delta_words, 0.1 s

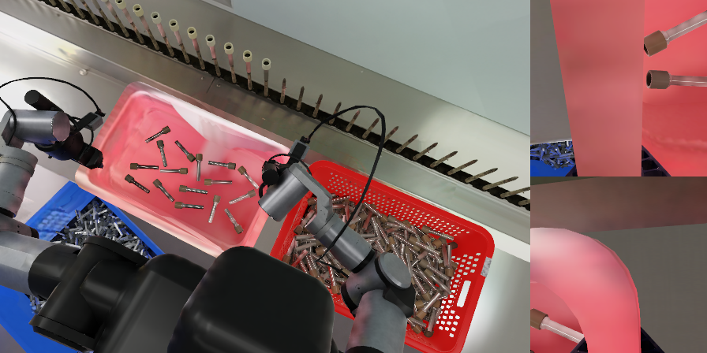R 52 1088 242, 3 91 41, 89 17 -43, 23. L -482 1091 270, 11 99 -3, 89 -11 -44, 25. Camera 1217, 0 98 21, 100 0 0

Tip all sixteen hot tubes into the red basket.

R up 3 away 1 tipaway 0 close 23 L left 2 up 1 tipaway 0 close 25
